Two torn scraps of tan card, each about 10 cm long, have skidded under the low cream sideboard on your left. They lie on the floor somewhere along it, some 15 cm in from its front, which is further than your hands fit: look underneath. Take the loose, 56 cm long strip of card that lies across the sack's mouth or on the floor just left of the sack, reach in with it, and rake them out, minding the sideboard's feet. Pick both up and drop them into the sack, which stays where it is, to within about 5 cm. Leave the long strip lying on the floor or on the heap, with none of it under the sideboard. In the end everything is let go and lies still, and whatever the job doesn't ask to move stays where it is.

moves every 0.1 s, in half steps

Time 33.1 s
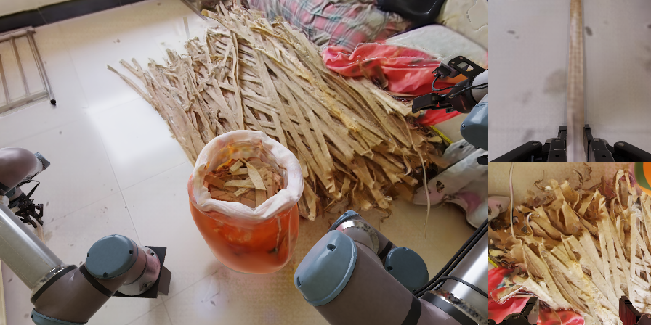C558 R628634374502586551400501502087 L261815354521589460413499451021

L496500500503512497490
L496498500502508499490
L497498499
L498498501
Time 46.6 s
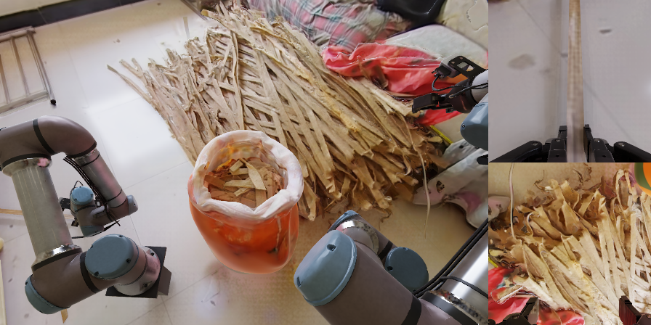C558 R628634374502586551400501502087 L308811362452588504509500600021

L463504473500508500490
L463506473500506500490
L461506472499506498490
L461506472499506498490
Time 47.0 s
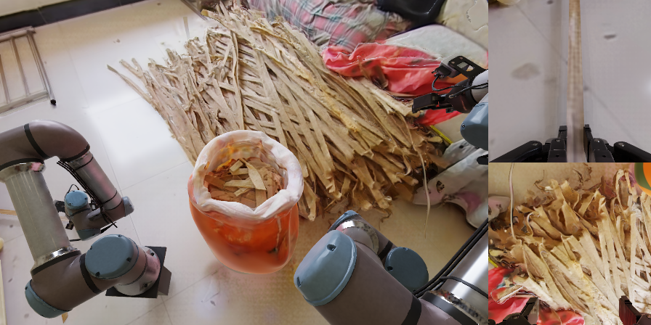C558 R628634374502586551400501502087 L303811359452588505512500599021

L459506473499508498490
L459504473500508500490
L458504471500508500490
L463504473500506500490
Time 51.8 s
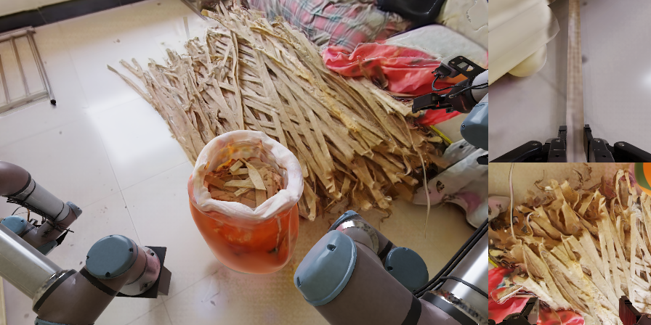C558 R628634374502586551400501502087 L256813341455588514530500595021

L494508496
L494508496
L495508494
L496508495
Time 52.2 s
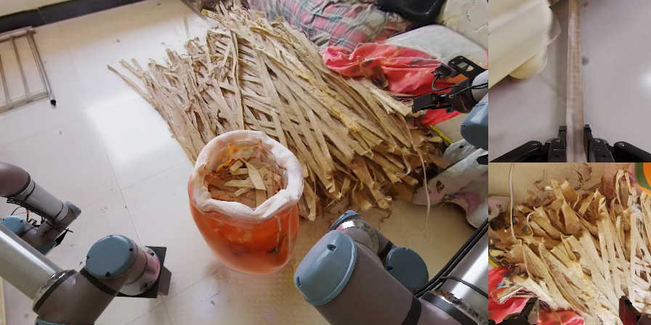C558 R628634374502586551400501502087 L255813341455588514530500595021

L498506495
L498506496
L500506496
L501506497
L501506497
L501506497
L501506497
L503506497
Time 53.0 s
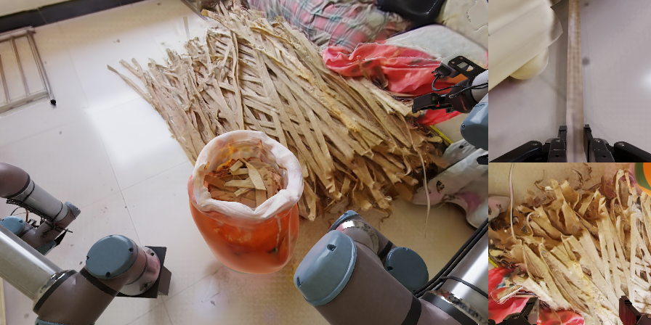C558 R628634374502586551400501502087 L254814340455588514530500596021

L501504497
hold
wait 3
L502502499499500498490
L502504499
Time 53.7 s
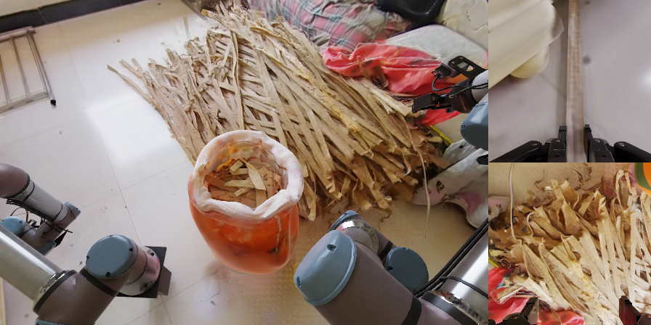C558 R628634374502586551400501502087 L255814340456589514530500596021

L500506500
L500504500499500498490
L500506500
L500506500
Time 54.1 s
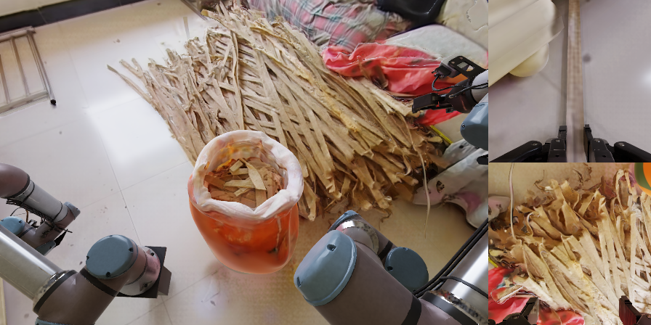C558 R628634374502586551400501502087 L255815340457589514530500596021

L500506500
L500506500
L500504500
hold
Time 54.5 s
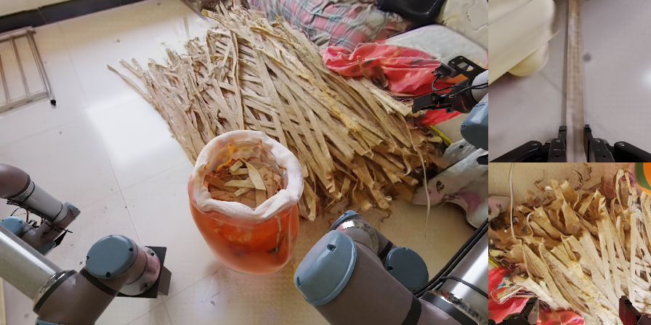C558 R628634374502586551400501502087 L254816340457589514530500596021

hold
hold
hold
hold
L500502500
L500502500
L500502500
hold
hold
hold
hold
hold
L500500500
L500502500
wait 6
L502498499
L502494499
L502494499
L502494499
L500494500
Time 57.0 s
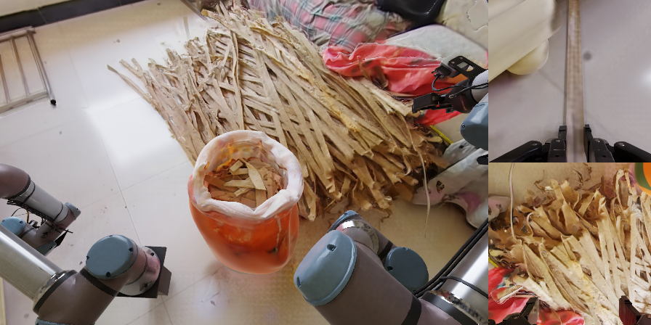C558 R628634374502586551400501502087 L255816340457589514530500596021

L499494503
L498496501497504499490
L500498500497506497490
L501498497493512499490
L501498497490516498490
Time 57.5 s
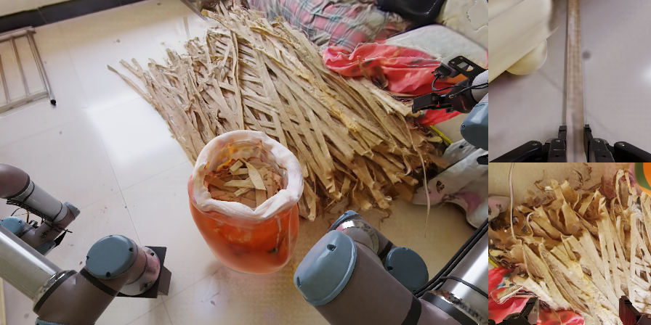C558 R628634374502586551400501502087 L255816340458590513532501595021

L501498497492522497490
L503498497494528496490
L503498497496530495490
L503496497497532497490
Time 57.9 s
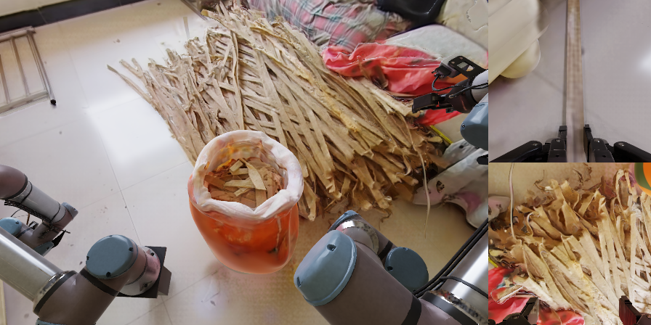C558 R628634374502586551400501502087 L256816339461591515542503591021

L505496498498534496490
L506496499498534496490
L506496499498534496490
L509498500498534496490
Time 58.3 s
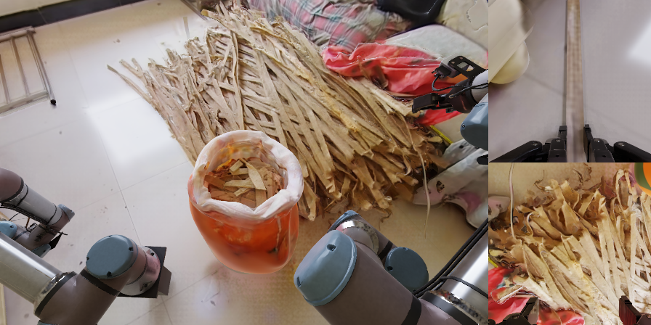C558 R628634374502586551400501502087 L257816339465592519554503584021

L510498502497536497490
L511498504497536497490
L511496506497536497490
L511496506497534497490
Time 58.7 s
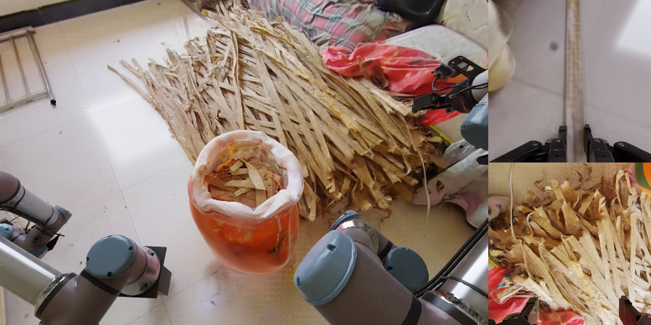C558 R628634374502586551400501502087 L258816339469592523566504575021

L512496508497534497490
L512496508497534497490
L513496509497534497490
L516498510497536497490
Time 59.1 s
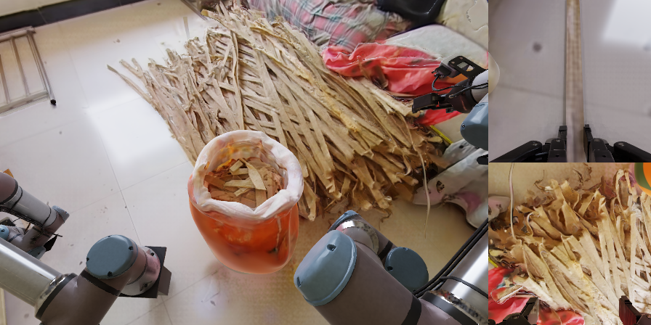C558 R628634374502586551400501502087 L260816340474593525576504565021

L517498512497536497490
L517498514497536497490
L518496516497534497490
L519496518497534497490
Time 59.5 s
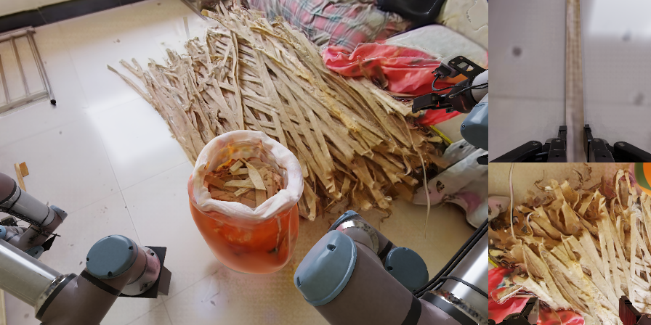C558 R628634374502586551400501502087 L263816341479594527585503553021

L522496519495534498490
L522496519495534498490
L523498522495536498490
L526498523495536498490
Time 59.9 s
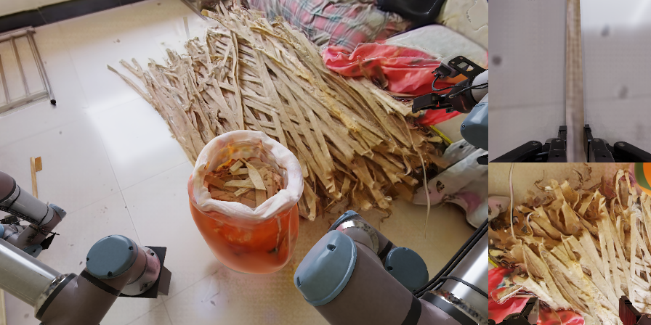C558 R628634374502586551400501502087 L265816343484595528592504540021

L527498525495536498490
L529498524495536498490
L530498526495534498490
L530498526495534498490
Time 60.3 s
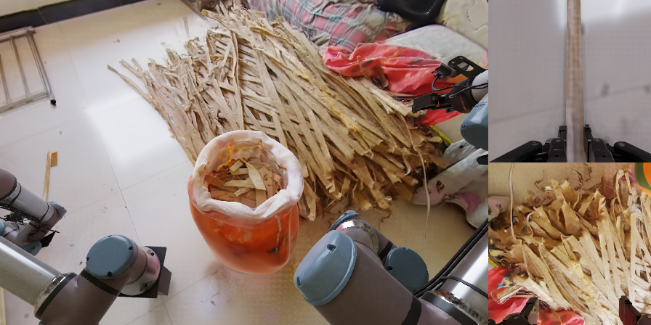C558 R628634374502586551400501502087 L268816346489596527597503526021

L530498526496532500490
L529498529496532500490
L529498529496532500490
L529498529496530500490
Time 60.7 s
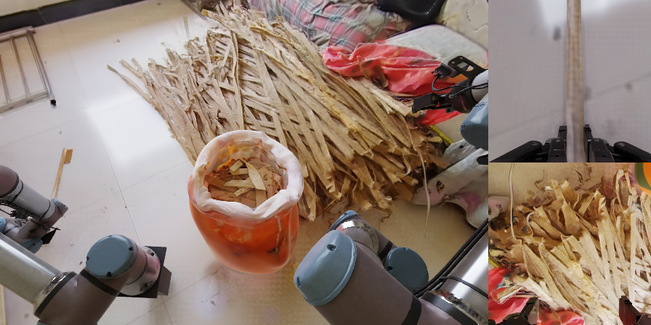C558 R628634374502586551400501502087 L272816349493596527599504513021

L521498521496522500490
L521498521496520500490
L520498519496520500490
L517498519496518500490
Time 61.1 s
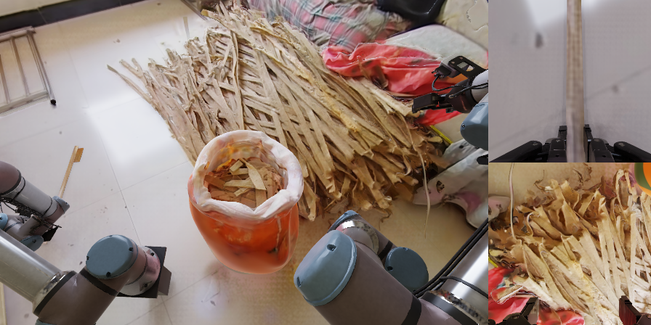C558 R628634374502586551400501502087 L275816351496597526600503504021

L516498517497518499490
L516498517497516499490
L516498517498516501490
L514498516498512501490
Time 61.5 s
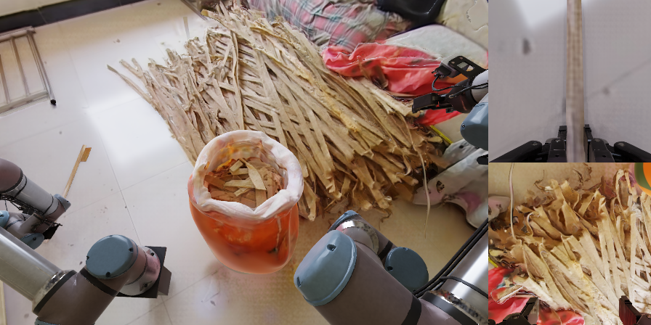C558 R628634374502586551400501502087 L277816353498597525600503497021

L513498514498512501490
L510498513498510501490
L510498513498510501490
L509498511498510501490
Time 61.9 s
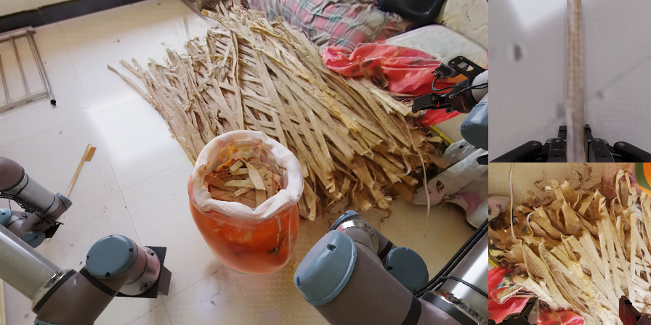C558 R628634374502586551400501502087 L278816354499597524600503492021

L509498511498510501490
L509498509498508501490
L507498510498508501490
L506498508498506501490
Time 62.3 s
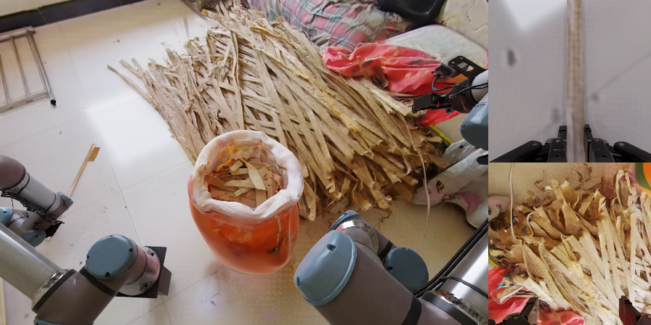C558 R628634374502586551400501502087 L279816355499597523599503489021

L506498508498506501490
L506498508498506501490
L506498508498506501490
L505498506498506501490
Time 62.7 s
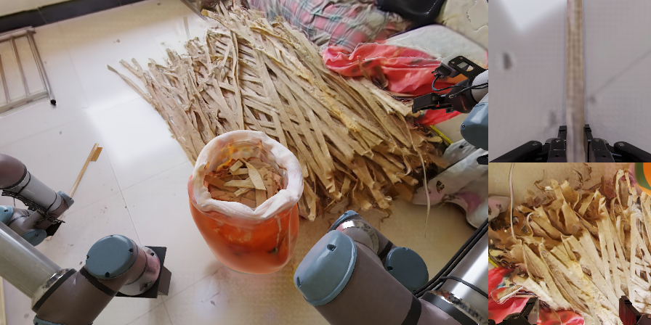C558 R628634374502586551400501502087 L280816356500597523599503486021

L505498506
L505498506498506501490
L505498506
L505498506497506499490
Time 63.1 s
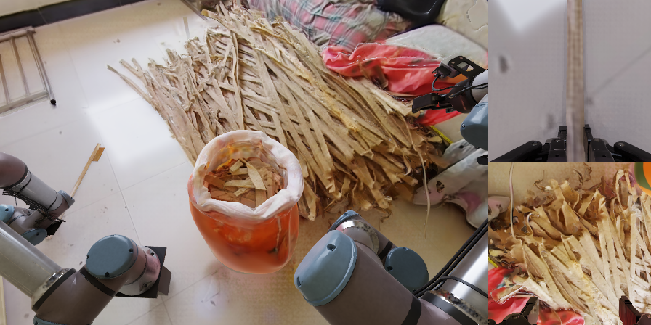C558 R628634374502586551400501502087 L281816357500597522599503484021

L502498505496508500490
L502496504497500499490
L498496505497494499490
L497496503498486496490
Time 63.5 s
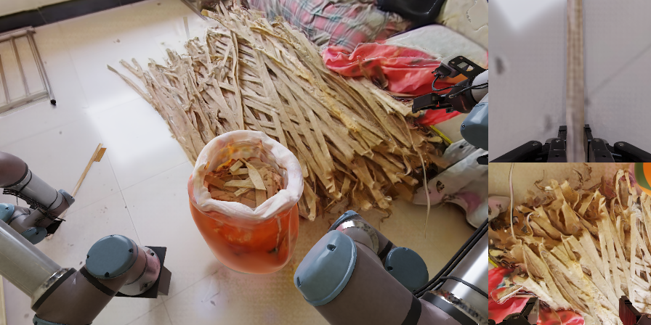C558 R628634374502586551400501502087 L281816357501598521599503484021

L497498503498480495490
L497498503498484495490
L497498503498488496490
L497496503499494498490
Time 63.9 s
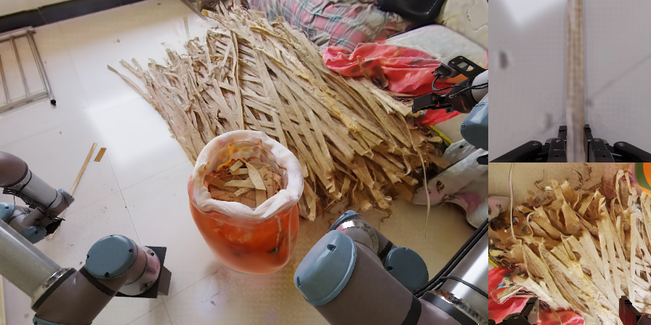C558 R628634374502586551400501502087 L281816357502598520600500490021

L497496503
L495496504
L495496504
L497498503
L497498503
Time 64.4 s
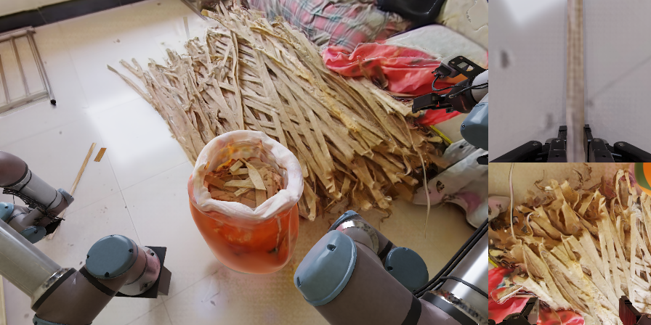C558 R628634374502586551400501502087 L281816357502598520600500491021

L497496503500500500523
L497496503500500500523
L497484503500500500523
L497474503500500500523
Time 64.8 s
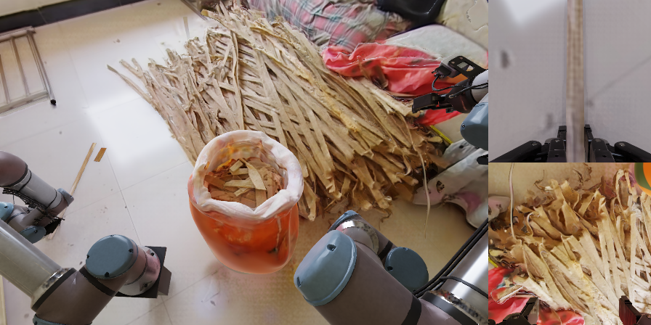C558 R628634374502586551400501502087 L281816357502598520600500491029

L509446509500500500521
L519424513500500500507
L519432513
L517448512
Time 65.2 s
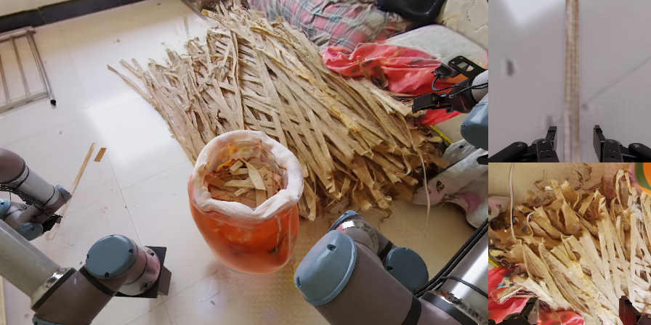C558 R628634374502586551400501502087 L282809358502598520600500491044

L510470508
L504484505
L502492504
L501496502
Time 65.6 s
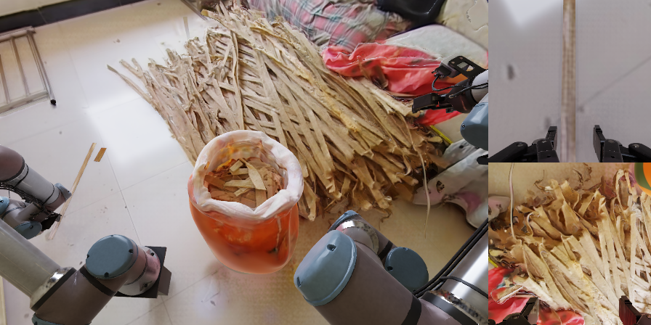C558 R628634374502586551400501502087 L283806358502598520600500491044

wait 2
L497500541505500502500
L492508647514502502500
L503516787528504505500
L508518767525504502500
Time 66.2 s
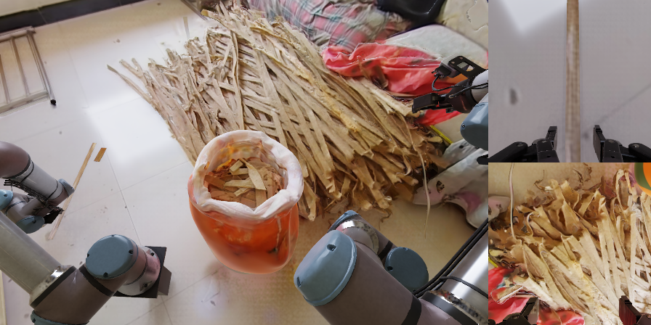C558 R628634374502586551400501502087 L282807373501597525600501491044

L511514713521504502500
L544516783528506498500
L542512721523506498500
L586514813532510494500
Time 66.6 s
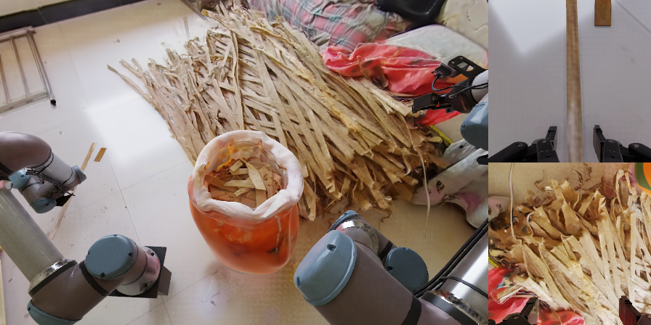C558 R628634374502586551400501502087 L285808404502594535599502489044

L575510747526508495500
L609508782529510491500
L588506708521508493500
L588504684519508494500
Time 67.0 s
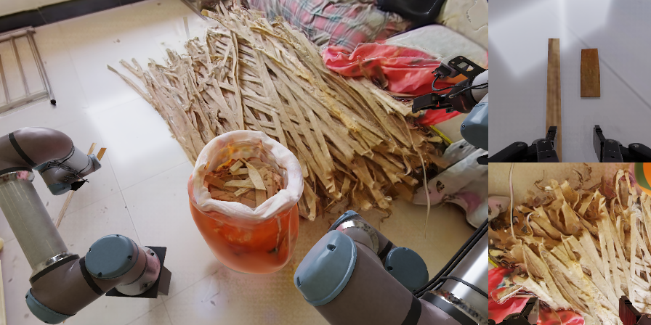C558 R628634374502586551400501502087 L296809435506589545599501486044

L565504622513506494500
L542502578509504496500
L526502543
L514502520
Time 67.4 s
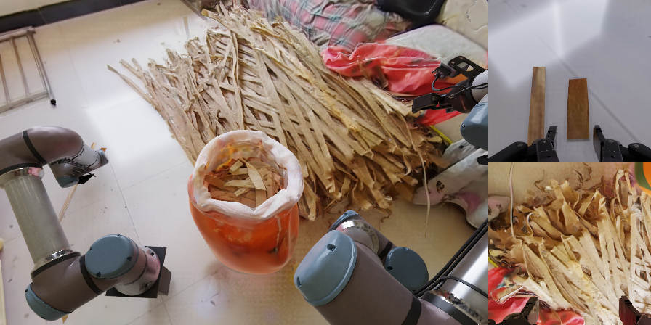C558 R628634374502586551400501502087 L302809447508587549599500484044

L507502510
L504502505
L502504504
L501504502
L503504501
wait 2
L503504503
L504504505
L502506505
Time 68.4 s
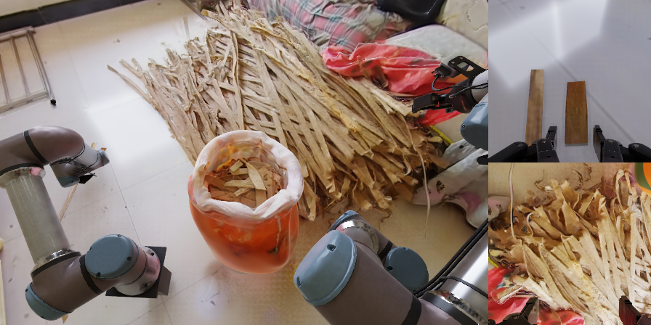C558 R628634374502586551400501502087 L302810447508587549599500484044

L503504507
L502504508
L503506507
L503506507
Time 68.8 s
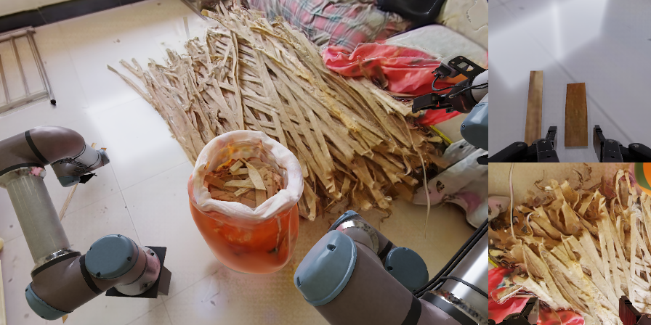C558 R628634374502586551400501502087 L303810448508586550599500483044

L503506507
L502506508
L502506508
L501506506
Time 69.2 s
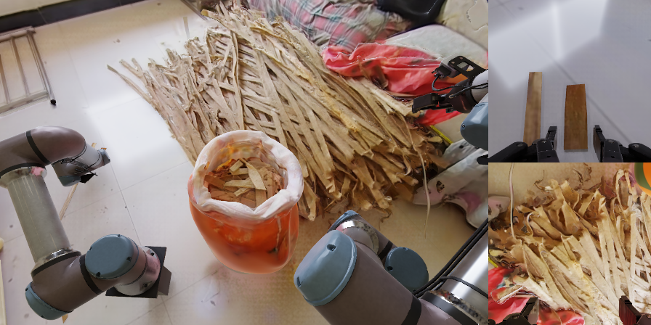C558 R628634374502586551400501502087 L303810449509586550599500483044

L501506506
L502506505
L503506507
L503506507
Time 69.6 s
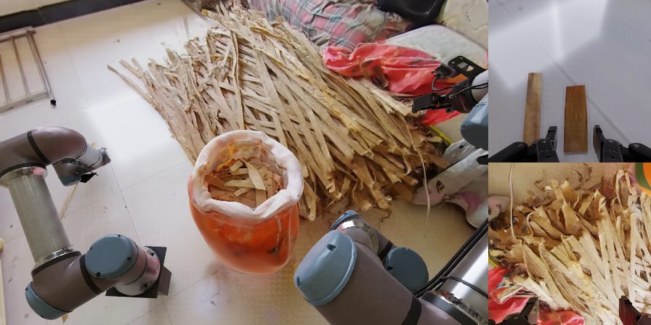C558 R628634374502586551400501502087 L303811450509586550599500483044

L503506507
L502506508498502501500
L501506506
L501506506
